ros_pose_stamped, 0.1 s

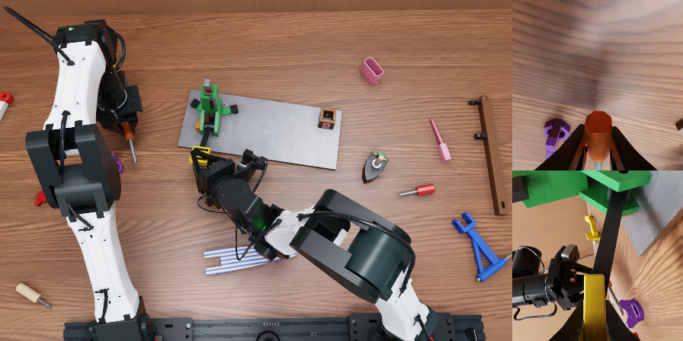R 345 142 81, 78 59 -22, -31 6 -95, 11. L 422 296 56, -21 -4 -98, 26 -96 -1, 15. Camera 27 32 912, 33 -1 -95, -2 -100 0
right_pose: {position: {x: 0.3449, y: 0.1425, z: 0.0814}, orientation: {x: -0.652, y: 0.429, z: -0.209, w: 0.589}}
right_gripper: {position: 0.0108}
left_pose: {position: {x: 0.4224, y: 0.2964, z: 0.0560}, orientation: {x: 0.985, y: 0.133, z: -0.107, w: 0.008}}
left_gripper: {position: 0.0153}

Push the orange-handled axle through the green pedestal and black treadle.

right_pose: {position: {x: 0.3449, y: 0.1425, z: 0.0814}, orientation: {x: -0.652, y: 0.429, z: -0.208, w: 0.590}}
right_gripper: {position: 0.0000}
left_pose: {position: {x: 0.4317, y: 0.2897, z: 0.0680}, orientation: {x: 0.962, y: 0.251, z: -0.099, w: 0.028}}
left_gripper: {position: 0.0000}
